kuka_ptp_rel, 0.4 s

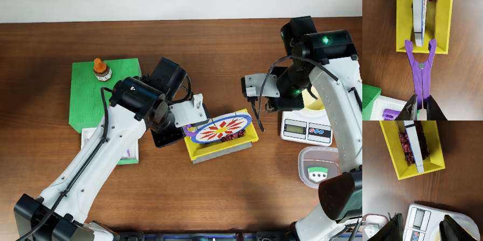R joints 8 104 105 -89 -9 -83, 332 -175 216, 2 17 -99, 100 2 2, 30. L joints -30 91 86 -74 10 42, 265 64 204, 7 -25 -97, -95 -32 1, 10. Camera 28 40 906, 35 1 -94, -1 -100 -1

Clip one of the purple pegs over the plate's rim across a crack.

R: GRIP(29.7)
L: PTP_REL {A1 0.15, A2 -0.01, A3 -0.23, A4 0.07, A5 0.23, A6 0.16}
L: GRIP(7.3)
